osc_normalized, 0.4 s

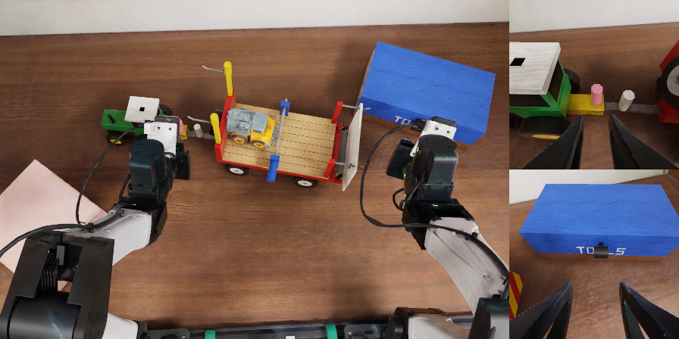R 361 -312 124, 78 -27 -57, -33 -94 -1, 46. L 409 181 91, 86 -11 -50, -12 -99 0, 26. Camera 23 28 898, 36 -2 -93, -4 -100 0

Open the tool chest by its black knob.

[0.050, -0.034, -0.048, 0.001, 0.011, -0.009, 0.09, 0.000, 0.000, 0.000, 0.000, 0.000, 0.000, 0.48]
